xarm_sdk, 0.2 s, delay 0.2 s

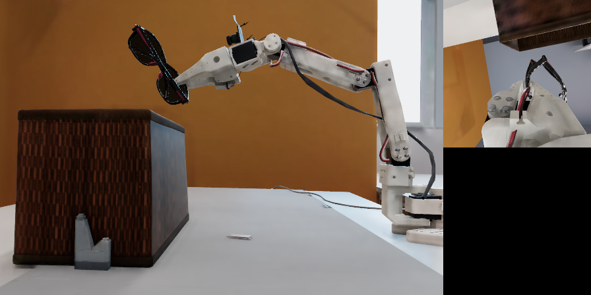R 349 -46 220, 94 -11 -32, 17 97 16, 3. Camera 233 565 112, 9 -100 1, -100 -8 2
arm.set_servo_cartesian([348.7, -45.9, 220.1, 154.2, 68.9, 145.8])
arm.set_gripper_position(25)

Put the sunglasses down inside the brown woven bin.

arm.set_servo_cartesian([377.6, -12.8, 187.1, 145.0, 69.0, 141.3])
arm.set_gripper_position(0)
